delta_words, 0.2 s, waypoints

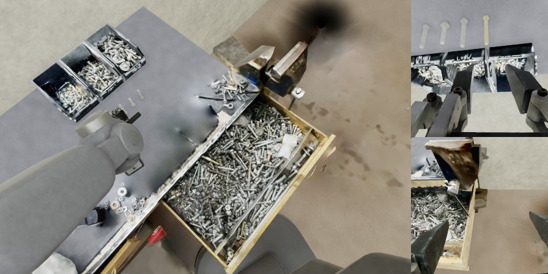R 565 486 346, -70 57 43, 53 1 85, 88. L -277 581 265, -39 75 53, -81 0 -59, 35. Camera 713, 0 94 33, 100 0 0

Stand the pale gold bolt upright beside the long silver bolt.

done
